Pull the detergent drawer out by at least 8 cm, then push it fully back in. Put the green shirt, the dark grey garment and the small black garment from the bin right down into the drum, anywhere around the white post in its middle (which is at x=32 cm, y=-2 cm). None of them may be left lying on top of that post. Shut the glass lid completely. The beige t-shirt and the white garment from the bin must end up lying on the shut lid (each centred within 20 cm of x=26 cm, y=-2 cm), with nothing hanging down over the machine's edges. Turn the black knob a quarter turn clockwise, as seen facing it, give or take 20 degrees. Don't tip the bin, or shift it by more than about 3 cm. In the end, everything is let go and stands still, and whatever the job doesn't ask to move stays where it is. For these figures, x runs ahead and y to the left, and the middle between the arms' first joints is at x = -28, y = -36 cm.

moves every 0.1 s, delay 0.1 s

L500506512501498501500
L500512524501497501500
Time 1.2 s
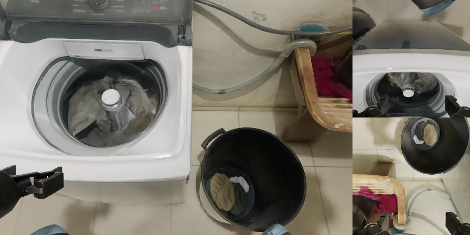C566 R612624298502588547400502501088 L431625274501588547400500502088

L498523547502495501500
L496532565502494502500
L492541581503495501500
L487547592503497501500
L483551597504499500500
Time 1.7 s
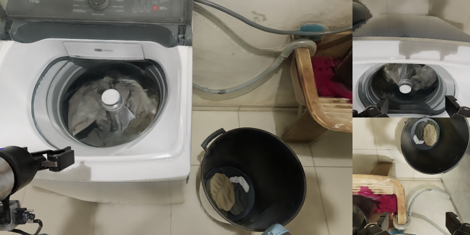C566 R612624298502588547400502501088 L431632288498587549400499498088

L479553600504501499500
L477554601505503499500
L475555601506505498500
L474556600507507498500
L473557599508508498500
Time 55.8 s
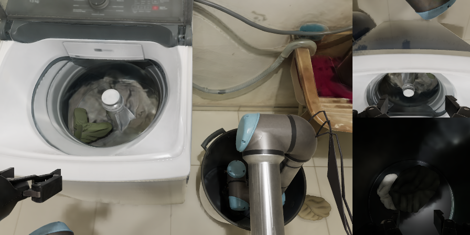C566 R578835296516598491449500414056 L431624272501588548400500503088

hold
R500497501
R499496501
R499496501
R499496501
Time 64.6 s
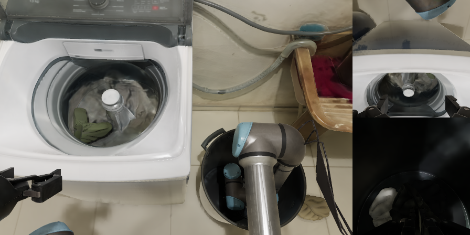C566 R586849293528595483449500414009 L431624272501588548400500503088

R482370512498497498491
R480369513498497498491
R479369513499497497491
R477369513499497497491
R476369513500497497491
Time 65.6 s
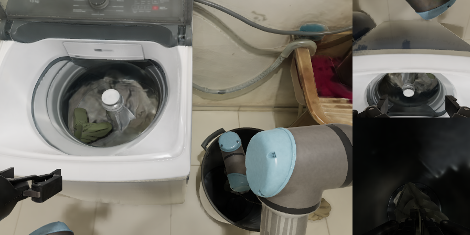C566 R573771303534593485455502411009 L431624272501588548400500503088

R472369511505496498491
R472368511505496498491
R471368510506496498491
R470368509506496498491
R470368508507495498491
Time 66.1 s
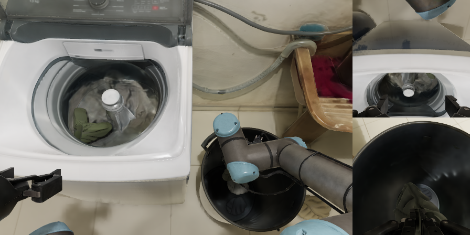C566 R565732307536593491458507409009 L431624272501588548400500503088

R469368507507495498491
R468368506507495499491
R466368506508495499491
R464369505508495499491
R461370505508494499491
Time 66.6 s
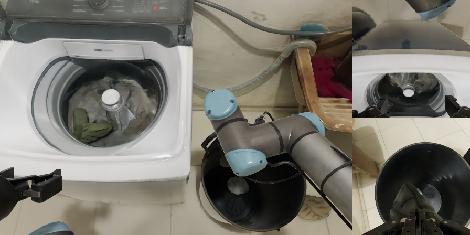C566 R555692309538593499463514408009 L431624272501588548400500503088

R458371504508494500491
R453373505508493500491
R448375505508493501491
R438381507508492502491
R429387508508491502491
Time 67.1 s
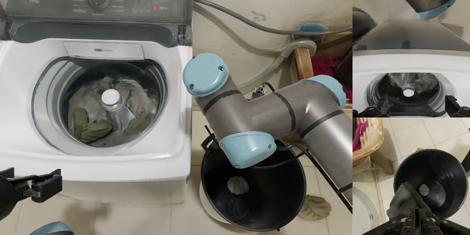C566 R541654312537592510469522407009 L431624272501588548400500503088

R415402512507490503491
R403415515507489504491
R391439520506488505491
R381460524505488505491
R378489528503489505491
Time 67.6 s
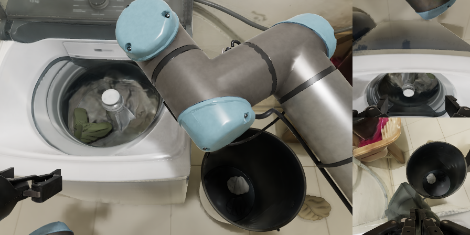C566 R515625316533592520478528407009 L431624272501588548400500503088

R377513530501490504491
R383540531499492502491
R390561532498493501491
R404582530496495499491
R415597529495497498491
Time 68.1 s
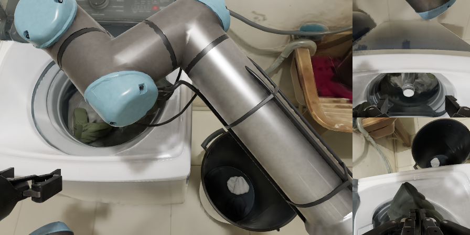C566 R480630325527593524487529405009 L431624272501588548400500503088

R432610526494498496491
R445619524494499495491
R460625521494500494491
R472630519494501494491
R484633516494502494491
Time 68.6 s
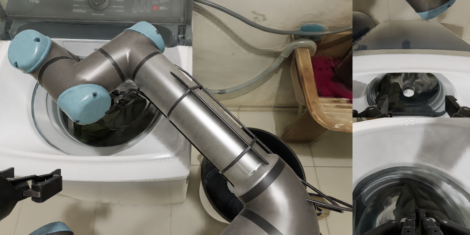C566 R460662333530593520490524403009 L431624272501588548400500503088

R494635514494502494491
R503629512495502495491
R509622510496502496491
R512600508497502497491
R512580506
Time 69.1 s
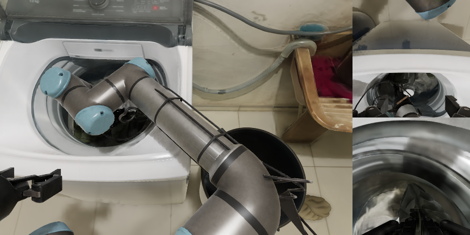C566 R457700338535593514489519402009 L431624272501588548400500503088

R510559504
R509544503
R508534503500500500519
R507529502500500500519
R505521502500500500519
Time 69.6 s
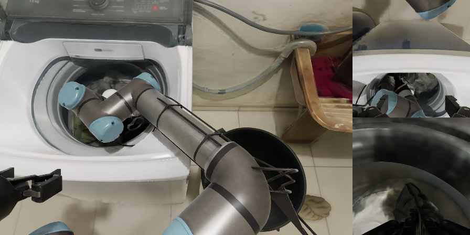C566 R460718339536592513488518402009 L431624272501588548400500503088

R504515501500500500519
R503510501500500500510
R502506501
R502504501
R502503501
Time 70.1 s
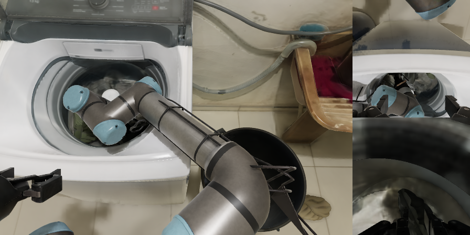C566 R461721339536592513488518402028 L431624272501588548400500503088

R502503501
R501502500
hold
hold
hold
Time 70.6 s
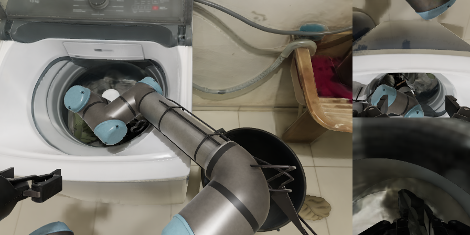C566 R461722339536592513488518402028 L431624272501588548400500503088

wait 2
R498492500
R496484499
R493468498
R490454497
R490430495
R492411492
R503397489500501501500
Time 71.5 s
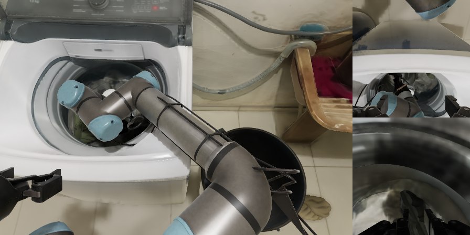C566 R460713338537592512488518402028 L431624272501588548400500503088

R513387486500502502500
R530386483499503502500
R544387481499504503500
R561395480499505504500
R573403478499506504500
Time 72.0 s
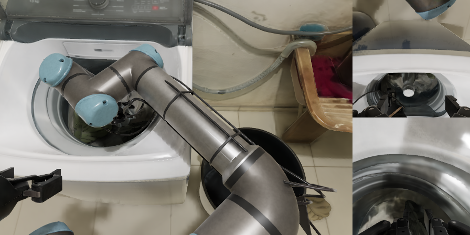C566 R465681334536593511486517402028 L431624272501588548400500503088

R586416476498508504529
R594426475498509504529
R603441474498510505529
R610454473498511505529
R613479473498512505515
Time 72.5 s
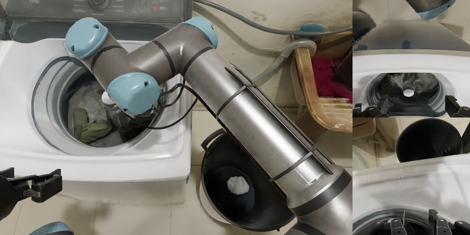C566 R491656328533594506477514404049 L431624272501588548400500503088

R614499473497513505500
R607529474497514504500
R599552475496514504500
R586574477496514503500
R575589479495513503500
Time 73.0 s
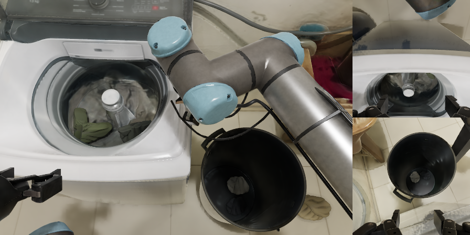C566 R524658320529596499464510407057 L431624272501588548400500503088

R564599481495512502500
R556606482495512501500
R549610483495511501500
R544613483495511501500
R539616482495510501500
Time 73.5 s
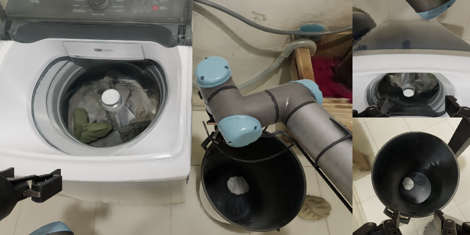C566 R543688315526596490452504412057 L431624272501588548400500503088

R536617482496510500500
R534618481496510500500
R533618481496510500500
R531618480496509500500
R530618480496509500500
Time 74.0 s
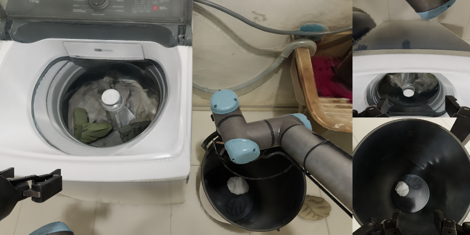C566 R554724310525595483443500418057 L431624272501588548400500503088

R529618479497509500500
R529618478497509500500
R528618477498509500500
R528619477498509501500
R527619476499509501500
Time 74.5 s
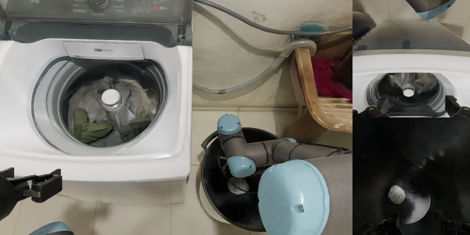C566 R563760304523595477436497424057 L431624272501588548400500503088

R527619476499509500500
R526619475500509500500
R526618475500509500500
R525619475501509500500
R524619475502509500500
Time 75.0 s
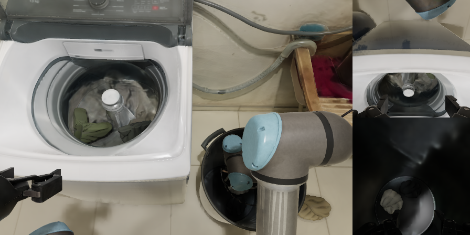C566 R571796297521594474429496430057 L431624272501588548400500503088

R523617475503508499500
R522615476503508499500
R519601479504507499500
R517587481503506499500
R512561487503504499500
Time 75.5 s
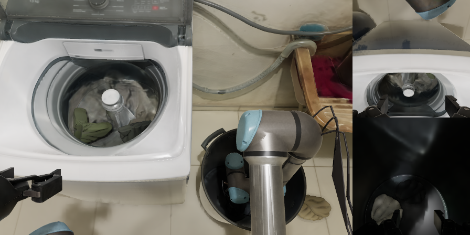C566 R578830290519595475423499436057 L431624272501588548400500503088

R507539492502502499500
R504521496
R502510499
R501504500
R501502501
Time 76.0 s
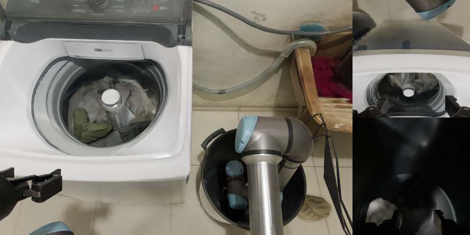C566 R580842287519595476422500438057 L431624272501588548400500503088

hold
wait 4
R503512496497500498500
R507525491494499495500
R514545484489499492500
R519562478486499489500
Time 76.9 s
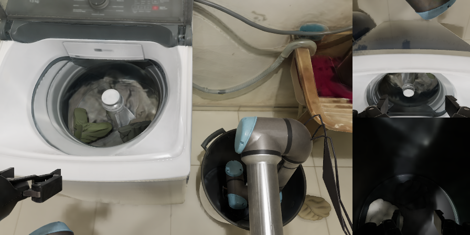C566 R582845287521594475422501438057 L431624272501588548400500503088

R524574475486500489500
R527581474487501490500
R525576477491503494500
R523570480494504497500
R516556485497504499500
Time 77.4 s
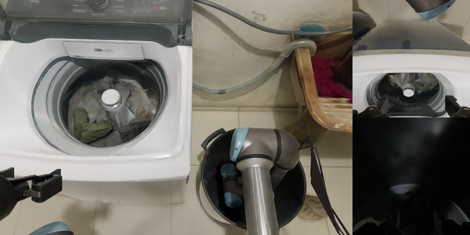C566 R588866281530588463421500438057 L431624272501588548400500503088

R510544490498503500500
R505529494
R502518497
R501510498
R500505499
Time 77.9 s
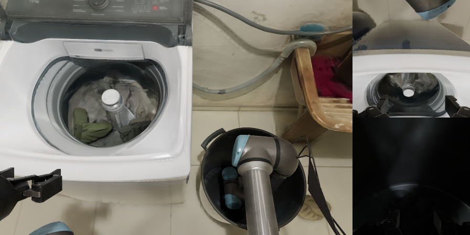C566 R592879278529587460420500441057 L431624272501588548400500503088

R500502499
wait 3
R500501499
R500502499
R500503500
R500503500
R500503500
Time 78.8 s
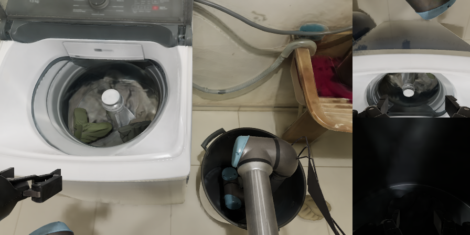C566 R592880277529587460419499441057 L431624272501588548400500503088

R500503500
R500503500
R500503501
R500503501
R500503501
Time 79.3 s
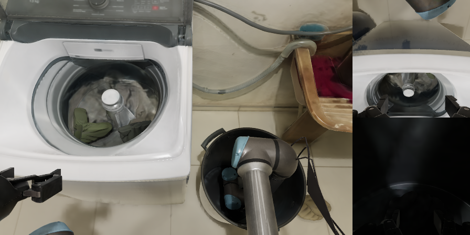C566 R592881277529587460419499441057 L431624272501588548400500503088

R500503500
R500503500
R500503500
R500503500
R500503500
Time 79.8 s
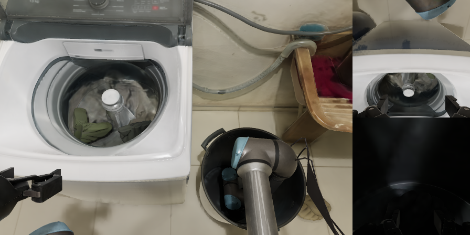C566 R592882277529587460419499441057 L431624272501588548400500503088

R500503501
R500503501
R500500500
R500500500
R500499500
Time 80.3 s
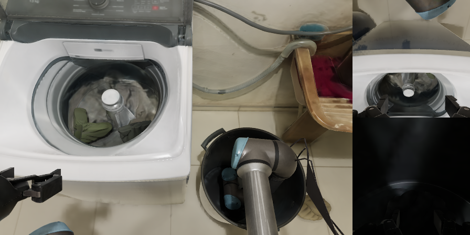C566 R592883277529587460419499441057 L431624272501588548400500503088

R500498500
R500497500
R500496500
R500495501
R500495502
R500496503
R500497503
R500498503
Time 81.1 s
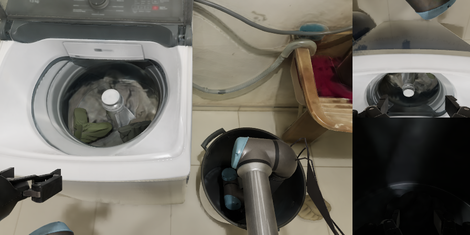C566 R592882277529587459419499441057 L431624272501588548400500503088

R500498502
R500499502
R500499502
hold
hold
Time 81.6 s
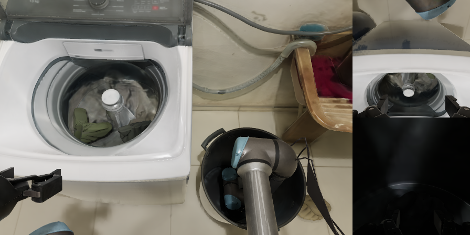C566 R592882277529587460419499441057 L431624272501588548400500503088

hold
hold
hold
hold
hold
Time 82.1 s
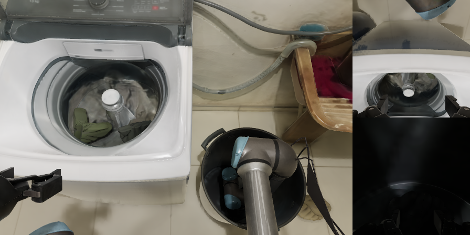C566 R592881278529587460419499441057 L431624272501588548400500503088

hold
R500500500500500500481
R499500500500500500481
R499500500500500500462
R499501501500500500462
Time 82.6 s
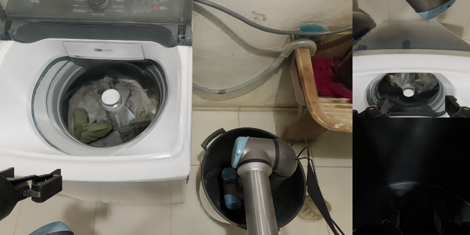C566 R591881278529587460419499441050 L431624272501588548400500503088

R499501501500500500460
R500500501500500500462
R500500500500500500476
R500500500500500500481
R500500500500500500493
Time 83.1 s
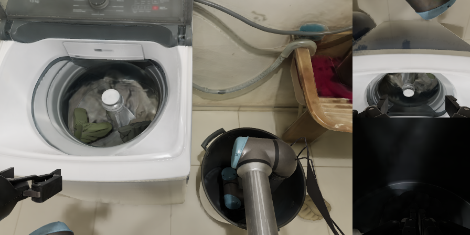C566 R591881278529587460420499441008 L431624272501588548400500503088

R500500500500500500493
R500500500500500500493
hold
R500494500
R500487499
R500480499
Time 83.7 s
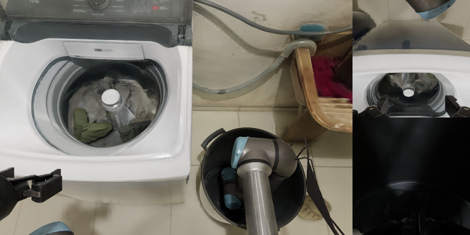C566 R591881278529587460420499441007 L431624272501588548400500503088

R501475500
R500463501
R499451502
R495428508
R490408513501500501493
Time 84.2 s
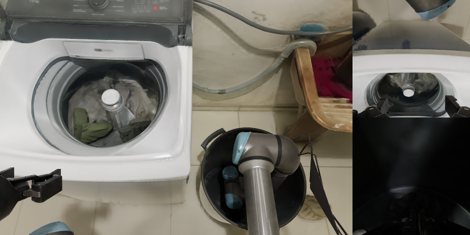C566 R591872278529587460420499441007 L431624272501588548400500503088

R485391518
R482379520502500502493
R480373521503500502493
R478370521503501502493
R477368520504501501493
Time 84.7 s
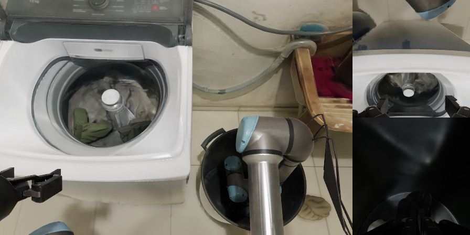C566 R587840284528588461420499441007 L431624272501588548400500503088

R476368520504501501493
R475368520505501500493
R475368519505501500493
R474368519506501500493
R473368518506501500493
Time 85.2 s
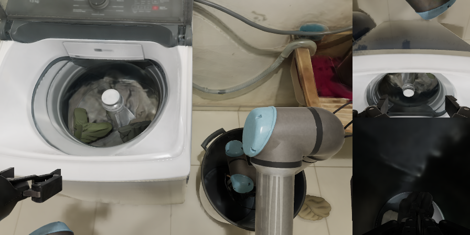C566 R580800291527590465419501442007 L431624272501588548400500503088

R472368518507501500493
R472368517507501500493
R471368516508501500493
R471368515508500500493
R470368514509500501493
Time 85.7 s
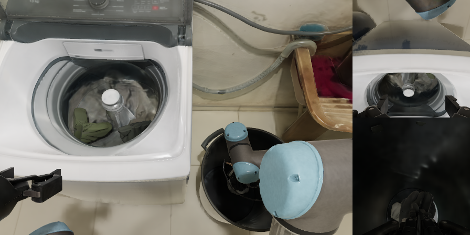C566 R572761297527592471418506443007 L431624272501588548400500503088

R470368514510500501493
R469368513510500501493
R469367513510500501493
R467367512511500501493
R466367511511499502493
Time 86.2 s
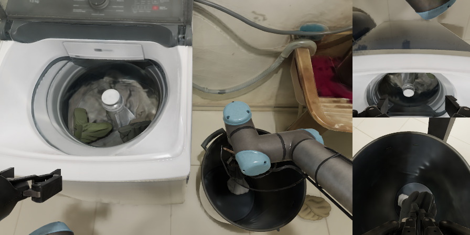C566 R562721302526595480418511443007 L431624272501588548400500503088

R464367510511499502493
R463368509511499502493
R460369508511498503493
R458370508511498503493
R452372508511496504493
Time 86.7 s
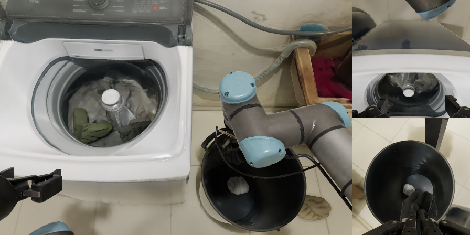C566 R551682306524597491419515444007 L431624272501588548400500503088

R447374508511495504493
R436381510511494505493
R426387512511492505493
R411405516509490506493
R398421520508488506493
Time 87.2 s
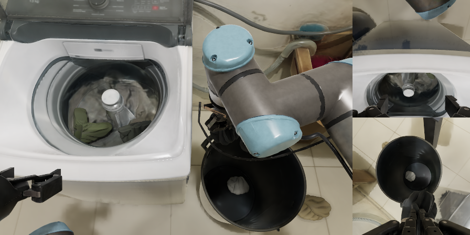C566 R534645309520598504421518441007 L431624272501588548400500503088

R386446524506486505493
R378467527504485505493
R374494528502485504493
R373514529501485504493
R377537529500486503493
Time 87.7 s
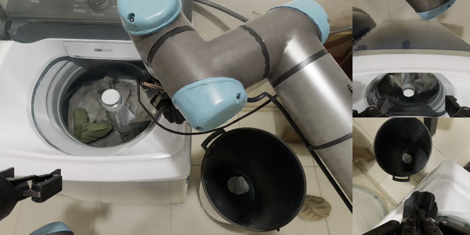C566 R500629317513598512429518432007 L431624272501588548400500503088

R381553528499487502493
R390572526498489501493
R399585524497490499493
R412599520496491498493
R423609517495492497493
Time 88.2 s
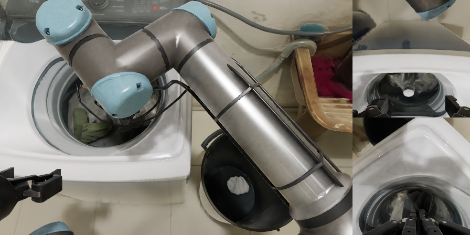C566 R466646325510599512438516423007 L431624272501588548400500503088

R436618513495493497493
R446624510495494497493
R458629507495496497493
R468633505495497497493
R480630503496499497493
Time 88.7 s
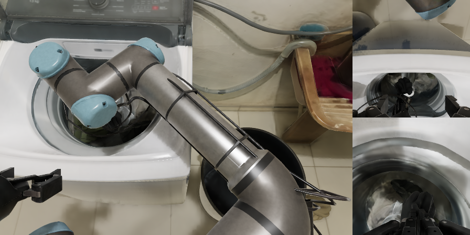C566 R447680330512599508444514418007 L431624272501588548400500503088

R488624502497499497493
R495603502
R500583501
R502561501
R503545500
